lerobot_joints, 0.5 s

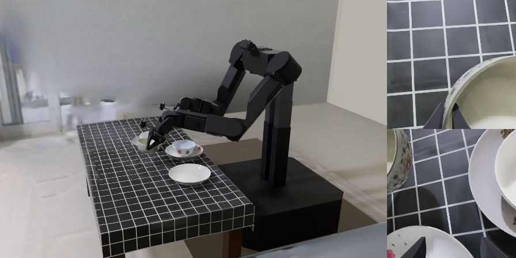R joints -23 9 35 -100 -18 -51 71, 484 -105 126, 63 10 -77, -16 -95 -26, 42. L joints 43 -1 -39 62 26 29 -61, 618 40 106, 57 -9 -81, -9 -99 5, 6. Camera 996 1682 808, -33 -88 -34, -94 35 0
{"right_j1.pos": -22.7, "right_j2.pos": 9.3, "right_j3.pos": 34.8, "right_j4.pos": -100.2, "right_j5.pos": -18.0, "right_j6.pos": -50.5, "right_j7.pos": 70.9, "right_grip.pos": 42, "left_j1.pos": 43.4, "left_j2.pos": -1.1, "left_j3.pos": -39.3, "left_j4.pos": 62.2, "left_j5.pos": 25.7, "left_j6.pos": 29.0, "left_j7.pos": -61.3, "left_grip.pos": 6}

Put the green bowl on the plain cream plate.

{"right_j1.pos": -22.7, "right_j2.pos": 9.3, "right_j3.pos": 34.8, "right_j4.pos": -100.2, "right_j5.pos": -18.0, "right_j6.pos": -50.5, "right_j7.pos": 70.9, "right_grip.pos": 43, "left_j1.pos": 42.3, "left_j2.pos": -3.3, "left_j3.pos": -39.3, "left_j4.pos": 66.1, "left_j5.pos": 25.5, "left_j6.pos": 29.0, "left_j7.pos": -62.8, "left_grip.pos": 0}
